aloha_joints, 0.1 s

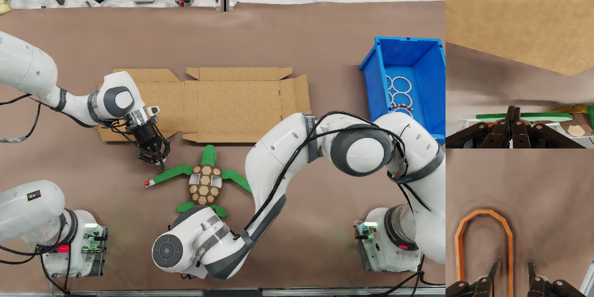R joints 49 64 60 -94 -61 118 -163, -89 133 17, -2 -3 -100, -92 -38 3, 35. L joints 23 32 -49 -142 -18 132 -38, 219 235 32, -69 -39 -61, 48 -88 2, 0. Camera -96 21 1036, 36 0 -93, -1 -100 0
[0.407, 0.563, -0.848, -2.479, -0.307, 2.307, -0.664, 0.00, 0.853, 1.113, 1.046, -1.637, -1.071, 2.059, -2.851, 0.41]

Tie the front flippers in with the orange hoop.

[0.370, 0.565, -0.820, -2.477, -0.270, 2.325, -0.692, 0.00, 0.861, 1.105, 1.035, -1.650, -1.108, 2.078, -2.805, 0.00]
